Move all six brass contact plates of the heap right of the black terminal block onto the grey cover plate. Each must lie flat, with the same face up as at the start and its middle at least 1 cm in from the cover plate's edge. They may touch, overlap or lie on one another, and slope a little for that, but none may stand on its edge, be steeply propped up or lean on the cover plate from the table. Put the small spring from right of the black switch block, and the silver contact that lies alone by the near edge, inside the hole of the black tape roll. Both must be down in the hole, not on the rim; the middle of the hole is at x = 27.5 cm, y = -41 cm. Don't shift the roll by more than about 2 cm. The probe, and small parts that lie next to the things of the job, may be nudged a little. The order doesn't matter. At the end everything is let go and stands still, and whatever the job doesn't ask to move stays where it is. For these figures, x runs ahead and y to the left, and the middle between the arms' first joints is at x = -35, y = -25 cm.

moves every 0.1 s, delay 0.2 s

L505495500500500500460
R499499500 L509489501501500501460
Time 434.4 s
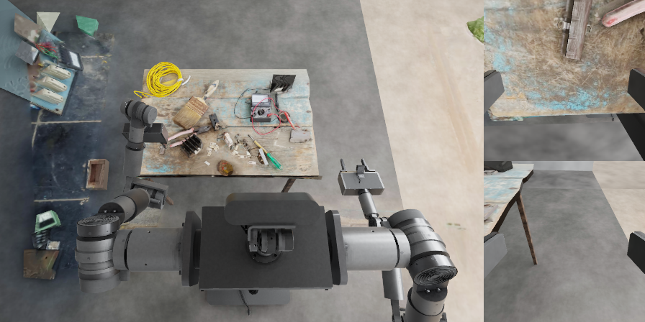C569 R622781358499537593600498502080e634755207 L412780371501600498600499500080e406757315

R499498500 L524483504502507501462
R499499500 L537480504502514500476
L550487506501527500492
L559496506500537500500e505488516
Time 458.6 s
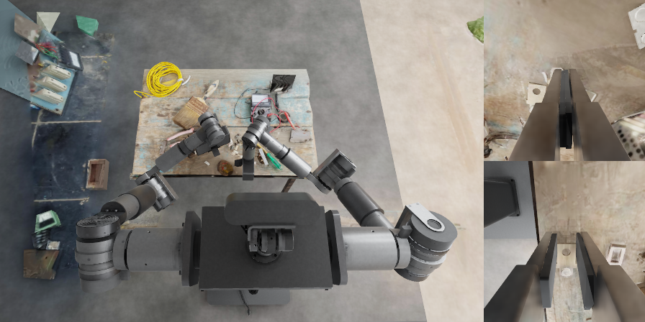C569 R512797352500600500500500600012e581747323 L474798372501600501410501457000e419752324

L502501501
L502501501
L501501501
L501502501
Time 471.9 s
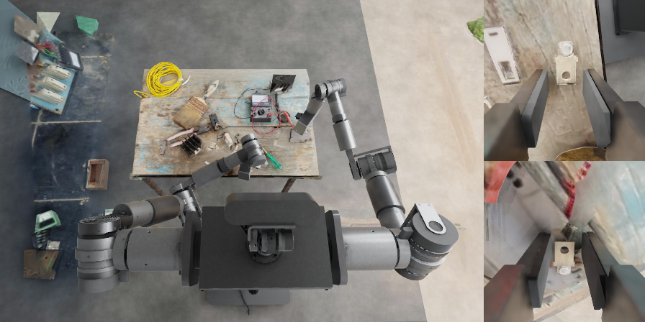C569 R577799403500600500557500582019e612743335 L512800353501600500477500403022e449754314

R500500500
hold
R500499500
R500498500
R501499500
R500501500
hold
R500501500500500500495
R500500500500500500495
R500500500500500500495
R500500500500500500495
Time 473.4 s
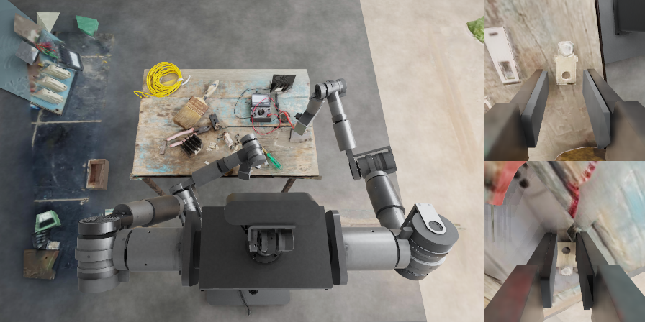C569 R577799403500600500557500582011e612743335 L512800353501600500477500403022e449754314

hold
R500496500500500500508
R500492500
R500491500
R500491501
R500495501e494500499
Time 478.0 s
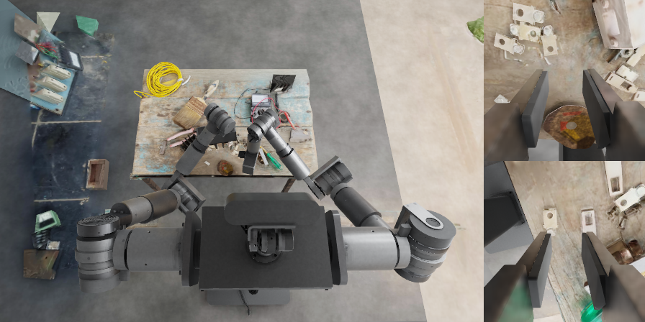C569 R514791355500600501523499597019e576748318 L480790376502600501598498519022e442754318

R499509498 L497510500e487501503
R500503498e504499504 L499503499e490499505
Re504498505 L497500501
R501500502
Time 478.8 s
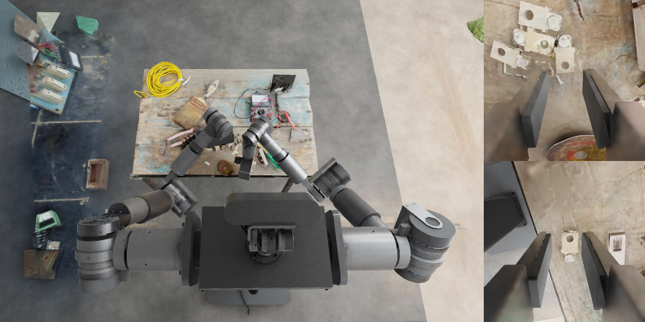C569 R512796352500600500521500598019e575750316 L478797376501600500597499522022e436755318

R500501501500499500500
R500502501500498500500
R501502501500498500500
R500502501500498500500
R500502502500497499500e506496509
R500502502e507496510
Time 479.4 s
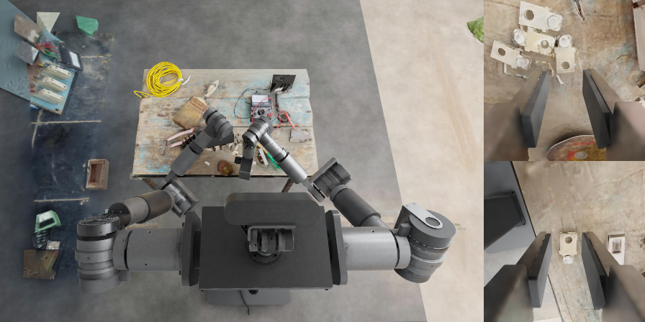C569 R512797352500600500519500598019e576750317 L478797376501600500597499522022e436755318

R502502504501498499500
R501503501
R501503500
R501503500
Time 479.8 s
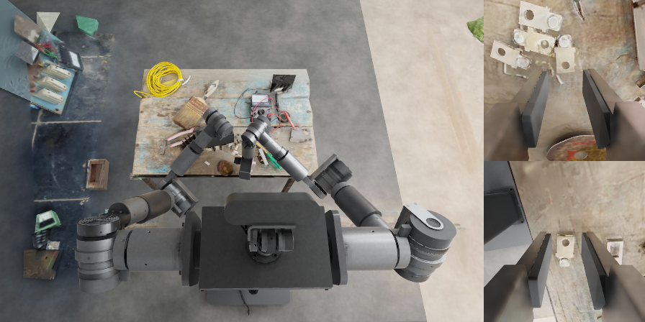C569 R511798353501600500516500599019e577749319 L478797376501600500597499522022e436755318

R500503500
R500503500e505498506
R500503500e506498506
R502501503
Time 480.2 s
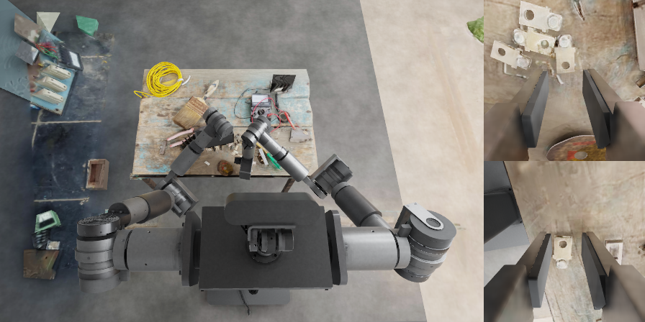C569 R511799353501600500516500599019e577749319 L478797376501600500597499522022e436755318

R501501501
R500502500
R500502500
R500502500
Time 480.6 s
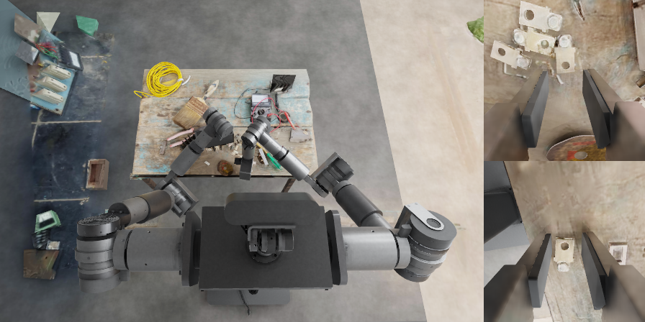C569 R512800353501600500516500599019e579748320 L478797376501600500597499522022e436755318

R500502500
R500502500e505499504
R500503500e505499505
R500500500
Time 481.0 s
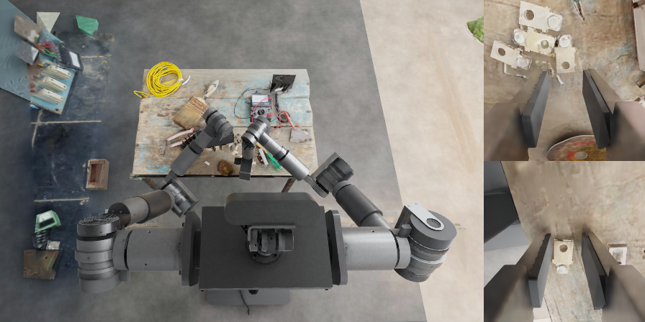C569 R511800353501600500516500599019e579748321 L478797376501600500597499522022e436755318

R500500500
hold
hold
R500501500
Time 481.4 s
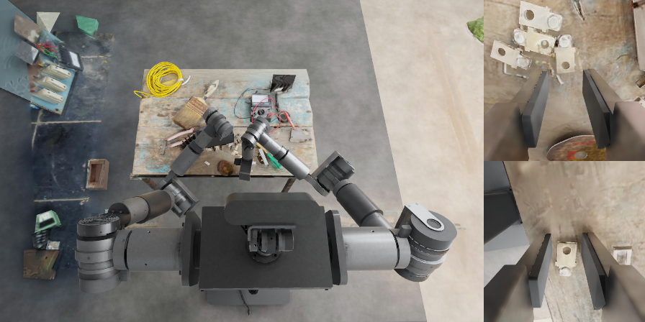C569 R511801353500600500516500599019e580748322 L478797376501600500597499522022e436755318

R500502500
R500502500500500500495
R500501500500500500495
R501501500500500500495
R501500500500500500495
R500501501500500500495
R500501501500500500495
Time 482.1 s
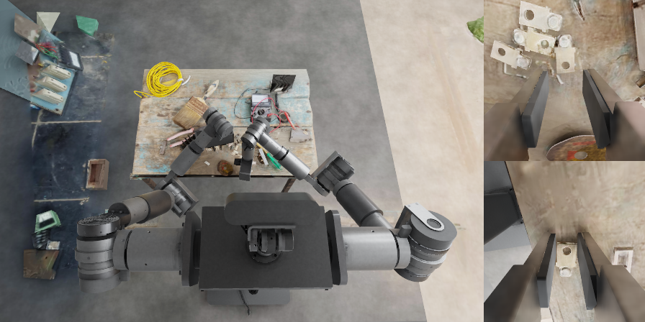C569 R511801353500600500515500599013e580748321 L478797376501600500597499522022e436755318

hold
R501500500500500500508
hold
R500496500
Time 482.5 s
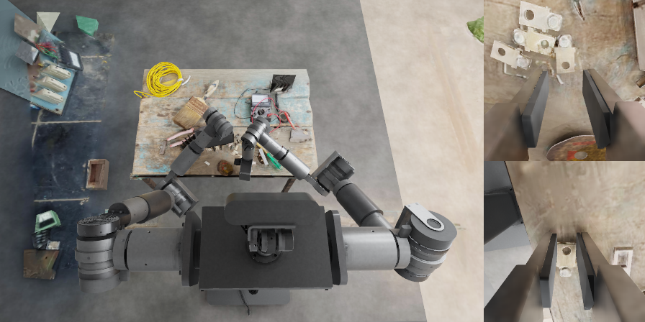C569 R511801353500600500515500599012e580748322 L478797376501600500597499522022e436755318

R500492500
R500491501
R499491501
R500495500
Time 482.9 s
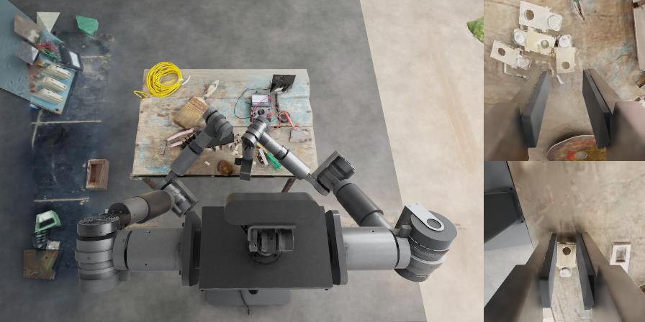C569 R512799353501600500516500599012e580748322 L478797376501600500597499522022e436755318

hold
hold
hold
hold
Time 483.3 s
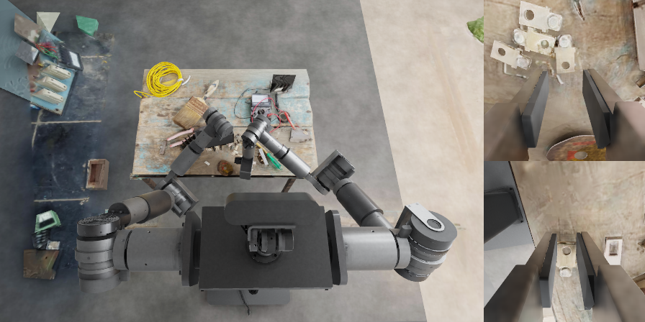C569 R512798353501600500516500599012e579747322 L478797376501600500597499522022e435755318

L500501500
L500502500499499500500
L500503500e488497507
L500503500500499500500e484496509
L496502502501499501500
L498502501500498500500
L500502500
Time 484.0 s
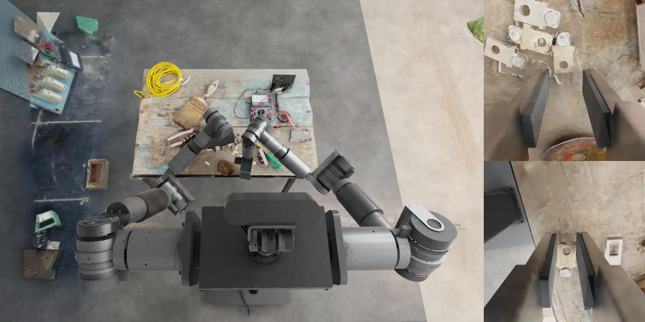C569 R512797353501600500516500599012e579747322 L478798376501600500597499524022e432754320

L500503500e488496508
L500503500e485495509
L496502502
L499502501
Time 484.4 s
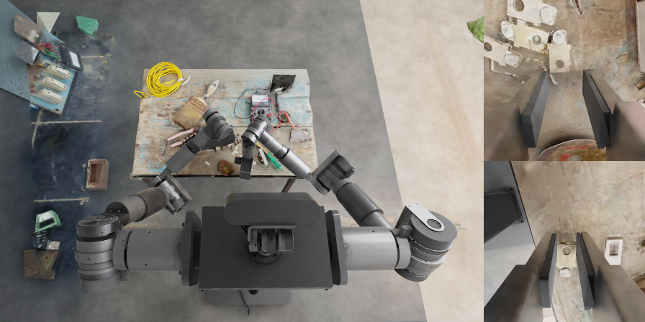C569 R512797353501600500516500599012e579747322 L479799376502600499597498525022e430754321

L500502500
L500503500e491496506
L500503500e489495507
L497501502
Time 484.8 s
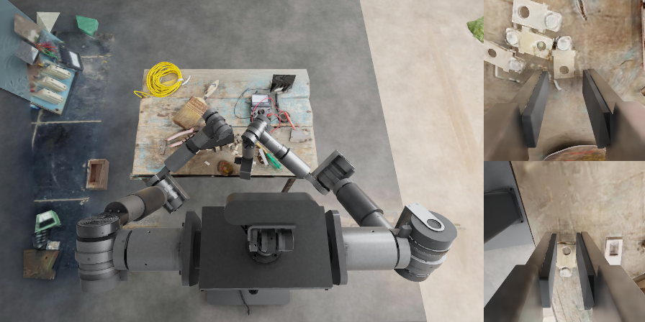C569 R512797353501600500516500599012e579747322 L478799376502600500597498525022e428753322

L499502501
L499502500
L499502499
L500502500e492496505
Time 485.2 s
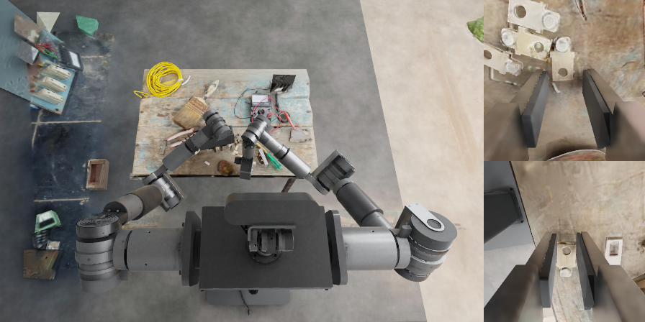C569 R512797353501600500516500599012e579747322 L478800376501600500597499525022e425752324

L500503500e492495506
L500500500
L500500500
hold
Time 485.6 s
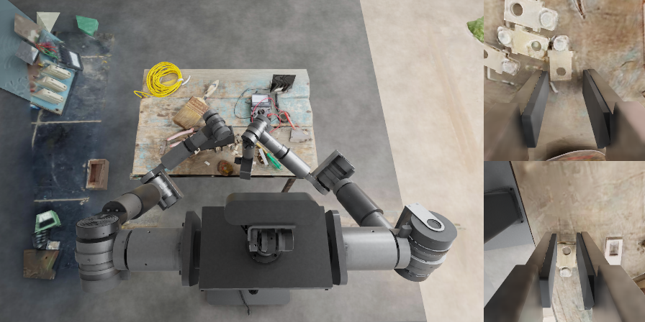C569 R512797353501600500516500599012e579747322 L479800376502600500597498525022e423751325

L500500500
L500499499
hold
L500501500500500500495
L500502500500500500495
L500501500500500500495
L500501500500500500495
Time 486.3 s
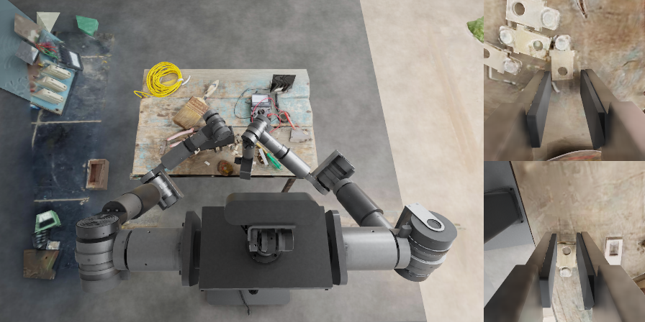C569 R512797353501600500516500599012e579747322 L478800376501600500597499525018e423751325

L500500500500500500495
L500500500500500500495
L500501500500500500495
hold
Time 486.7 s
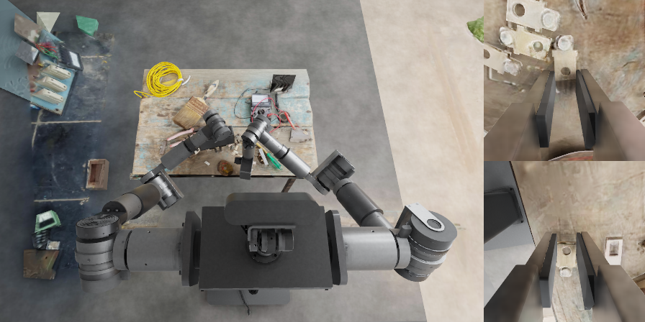C569 R512797353501600500516500599012e579747322 L478800376501600500597499525012e423751325

hold
L500496500500500500508
L500492500
L501491500
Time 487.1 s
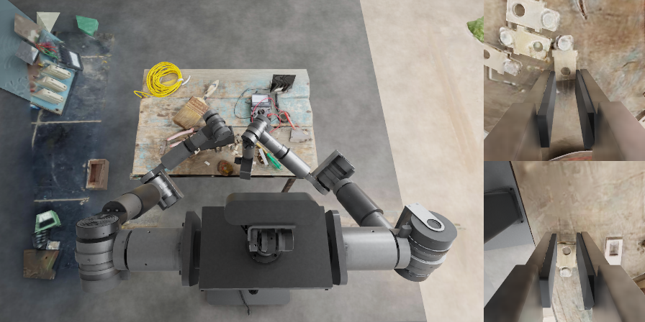C569 R512797353501600500516500599012e579747322 L478800376501600500597499525012e423751325

L501491500
L500495501e496496505
Le495497504
hold
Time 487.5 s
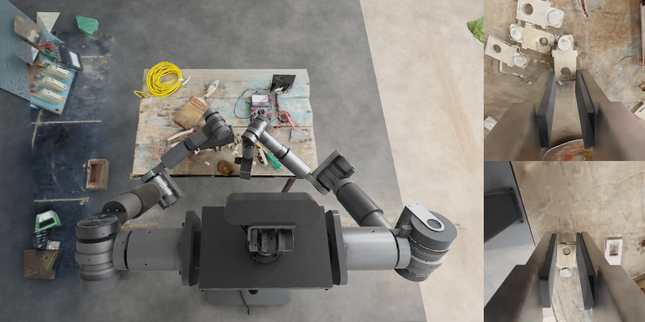C569 R512797353501600500516500599012e579747322 L478798376501600499597499525012e423750326

hold
hold
R501492501
R503485503
R514475510501504500500 L502493498500502500500
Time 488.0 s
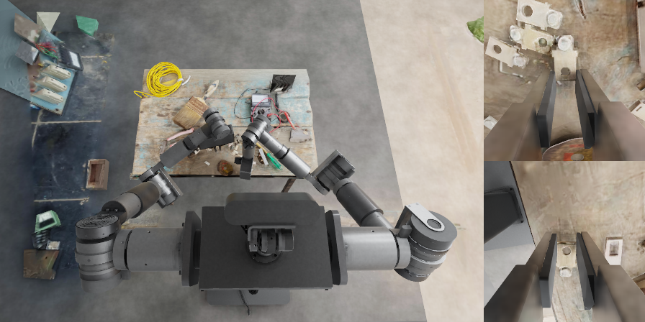C569 R512797353501600500516500599012e580747323 L478798376501600499597499525012e423750327

R524467516501506500500 L504486497500503500500
R539479528500509500500 L511480493500513500500
R552494536500512500500 L517476488500522500500
R559500538500513500500 L522485486501531500500
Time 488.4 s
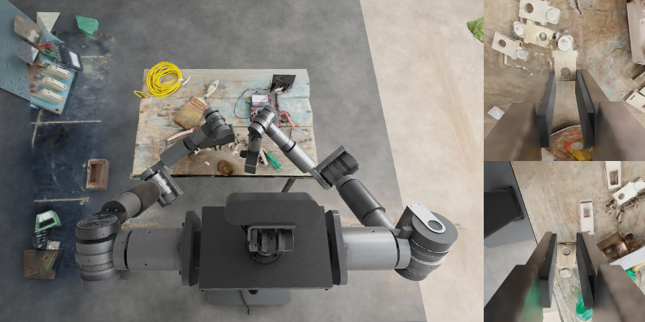C569 R519787357501600500522500598012e584744327 L479794374501600499598500520012e423748328

R559501538500513500500 L525495483501538499500
R559501539501513500500 L525499481501539500500
R560501538501513500500 L524499482501540500500
R560501537500513500500e529500503 L524499482500541500500e518500498
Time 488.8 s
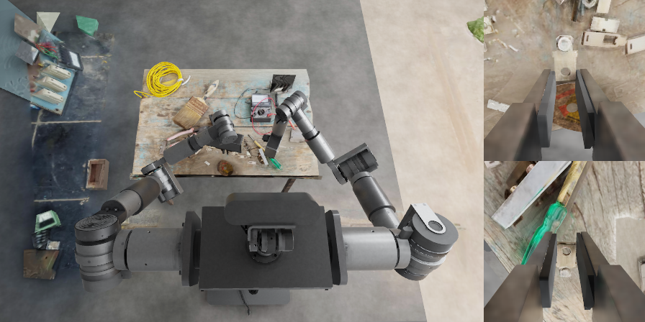C569 R543786373500600500540500592012e599745332 L489789367501600499595499469012e426744332

R559501537500513500500e525498503 L525499482501540500500e523503494
R553503533499512500500 L529500477500539499500
R551505531500511500500 L526500479500540500500
R533517520500507500500 L521503485500533501500e520502494
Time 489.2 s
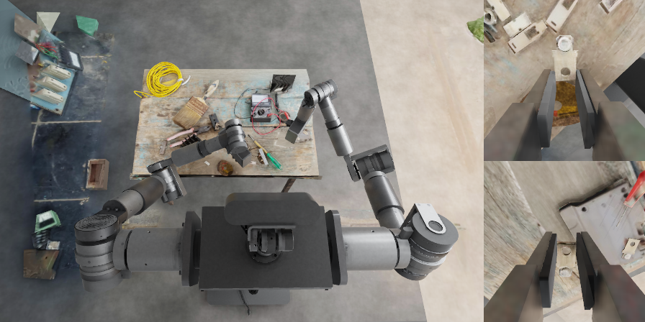C569 R567786389500600500556500583012e612744334 L500788359501600500558499418012e432743332

R517530509500504500500 L518506488501526500500e521510486
R506526502e496511490 L516519487499515499500
R502519498e493509492 L508530492499505500500
R497510498499500500514 L502524496e507519480
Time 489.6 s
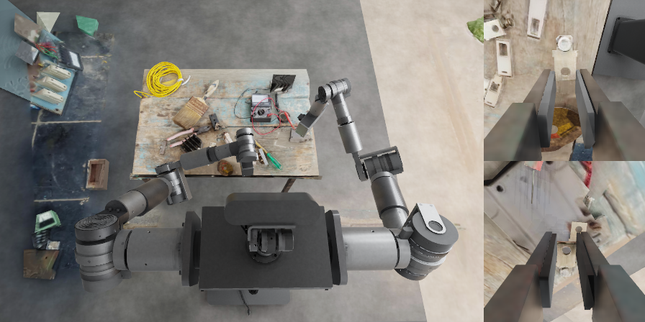C569 R579794397500600501564499577012e618744334 L509791353501600500515500401012e438744330

R499503499499499500508 L500516498e509519478
L504509494499500499514
L501502497500500500510
hold
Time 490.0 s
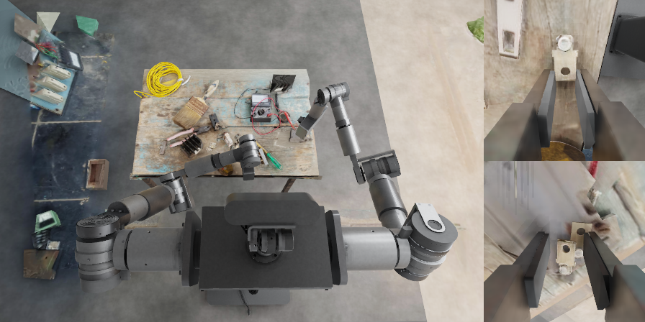C569 R579798397500600500563500577021e616746332 L510799352501600500512500401017e441749324

hold
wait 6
R499494498 L499493501
R497487497 L497486502
R486478492500495500500 L492473507500501500500
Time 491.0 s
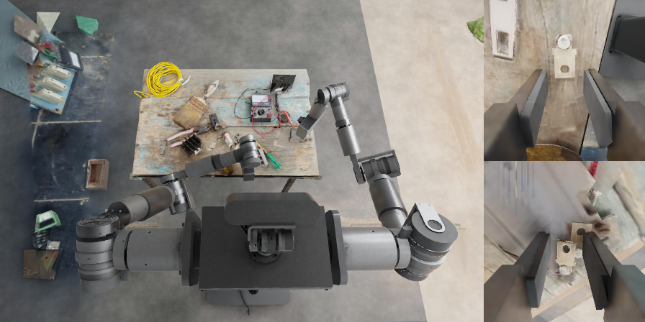C569 R579798397500600500563500578021e616746332 L510799352501600500512500401023e441750324

R477472487500491500500 L487463511e503493506
R462481479501487500500 L473472523500504499500e489495508
R451493471501484500500e470508491 L462486531500506498500
R447499466500482500500e466510488 L451495537501505500500
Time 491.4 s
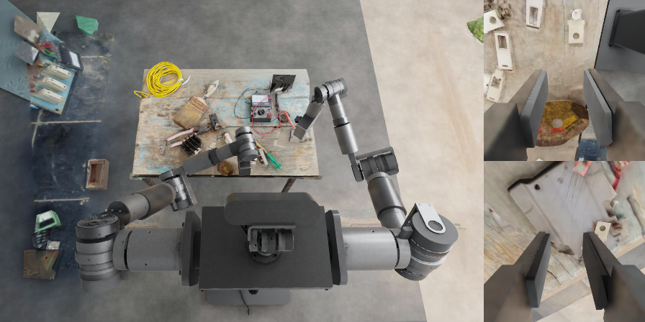C569 R572789392500600500556500583021e613745333 L505788355500600499509499400023e440747326

R445500465500482501500 L447499539501505501500
R446500466500482501500 L446501539500505501500
R446501466500482500500 L448502538500505501500
R446500465500482500500 L461515528501503501500e474500500
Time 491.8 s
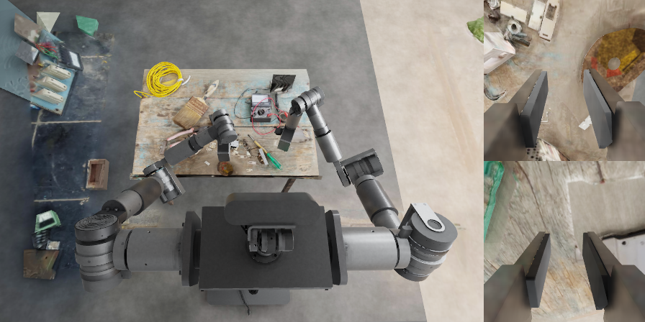C569 R550787378500600500532500595021e600747330 L486786370501600500499500400023e425745331

R446499465500482500500 L473528519e483508492
R446500466500482500500 L487527507
R447500466500482500500 L493520501
R459511473500487500500 L498510500
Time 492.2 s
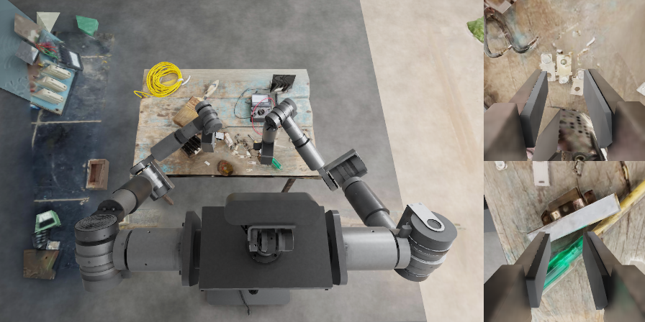C569 R528788364500600500505500600021e587747326 L472793380501600501494501400023e415744332

R470521480500491500500 L499503499
R484521488499495500500
R494517494
R499509498 Le504504497
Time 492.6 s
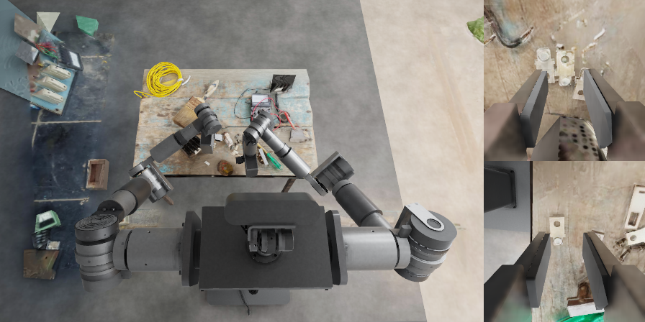C569 R512793354500600500487500599021e578747321 L471796381501600500495500400023e414746331

R500502499 Le504503497
hold
hold
hold
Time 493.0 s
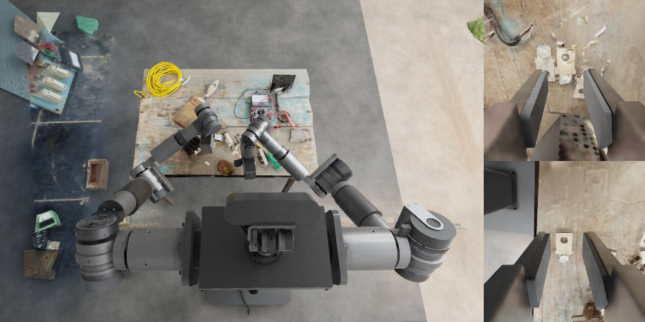C569 R511796352500600499487501599021e577748320 L470797381500600500495500400023e415746330

hold
R500501500
R500502500501501500500
R500503499
R500503499500501500500
R501503499
R501503499500501500500e505499505
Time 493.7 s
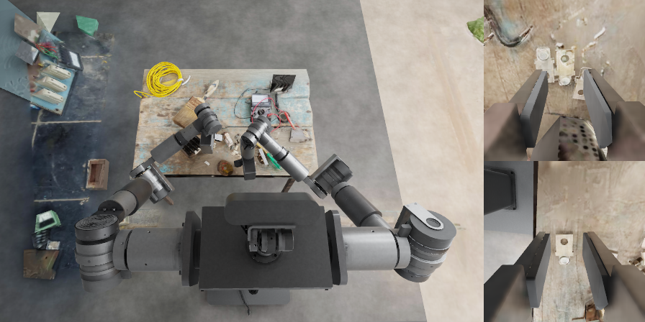C569 R511797352500600500487500599021e577749319 L471797381501600500495500400023e415746330

R500502499e505498506
R502502502
R501503501
R500503500
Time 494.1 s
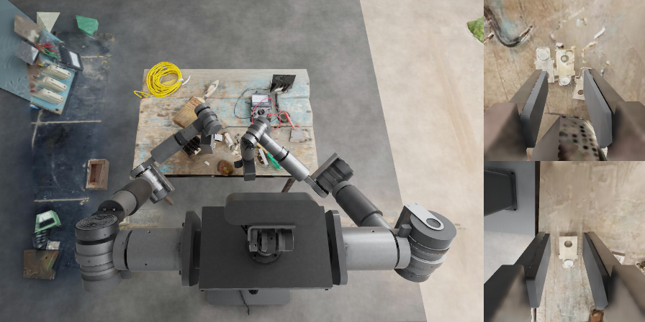C569 R512798352500600500488500599021e579749320 L471797381501600500495500400023e415746330

R500502500
R500503500
R500503500
Re504498505
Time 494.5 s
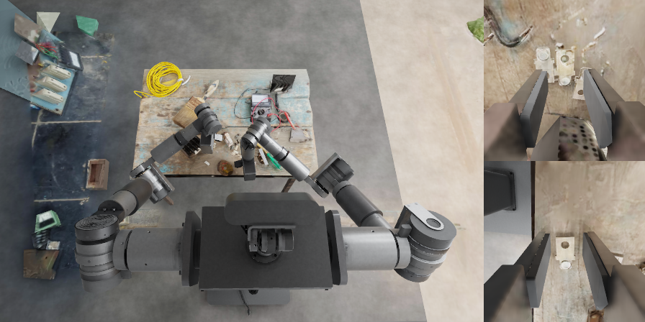C569 R511799352500600501489500599021e579749320 L471797381501600500495500400023e415746330

R501502500e504498506
R502502502
hold
R500502500
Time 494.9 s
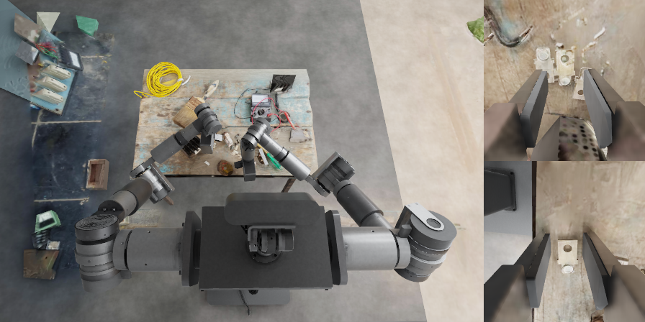C569 R512800352500600500488500599021e580749321 L471797381501600500495500400023e415746330

R500503500
R500502500
R500500500
hold
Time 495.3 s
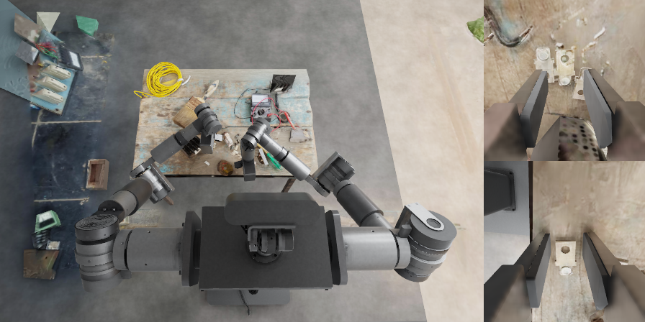C569 R511801352500600500488500599021e580749321 L471797381501600500495500400023e415746330

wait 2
R500501500500500500495
R500502500500500500495
R500501500500500500495
R500501500500500500495
R500500500500500500495
R501499500500500500495
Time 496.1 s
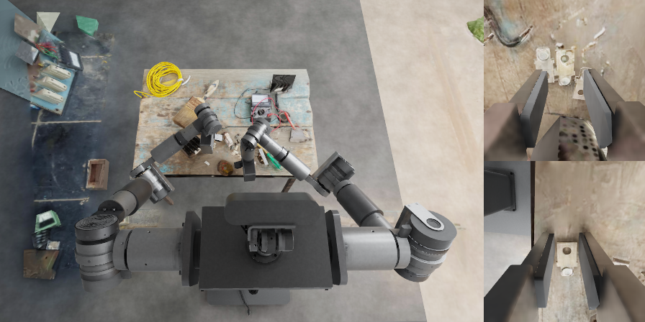C569 R511801352500600500488500599015e580749321 L471797381501600500495500400023e415746330

R501500500500500500495
hold
hold
R500496500500500500508
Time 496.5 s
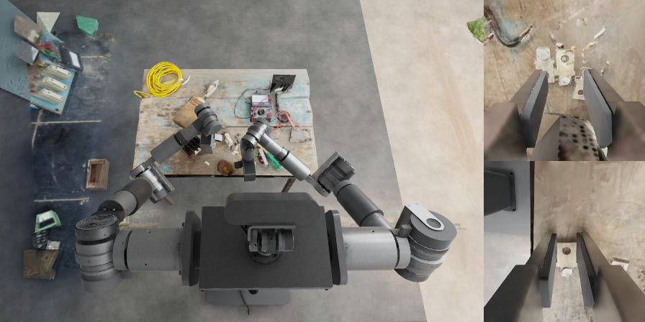C569 R511801352500600500488500599012e580749321 L471797381501600500495500400023e415746330

R500492500
R500490500
R500491500
R499495500
